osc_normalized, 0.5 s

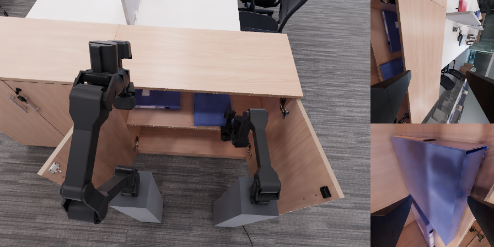R 472 -169 53, 78 31 -54, -57 1 -82, 80. L 276 231 660, 84 -4 -55, 55 2 84, 78. Camera -169 47 1152, 48 1 -88, 6 -100 2

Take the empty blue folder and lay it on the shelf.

[-0.117, -0.019, 0.045, 0.000, 0.000, 0.000, -0.87, 0.000, 0.000, -0.003, 0.000, 0.000, 0.000, -0.85]
